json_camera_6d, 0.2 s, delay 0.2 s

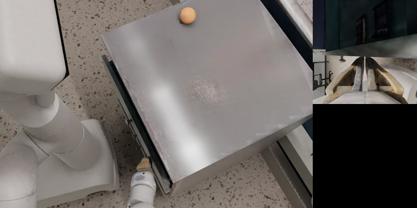R -31 205 1162, 10 -57 81, 26 81 53, 0. Camera 1003, 0 -35 -94
{"arm": {"position": [-0.031, 0.205, 1.162], "rotation": [0.960, -0.157, -0.230, 0.260, 0.806, 0.532], "gripper": 0.000}}

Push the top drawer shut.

{"arm": {"position": [-0.022, 0.200, 1.163], "rotation": [0.959, -0.159, -0.233, 0.263, 0.806, 0.531], "gripper": 0.000}}
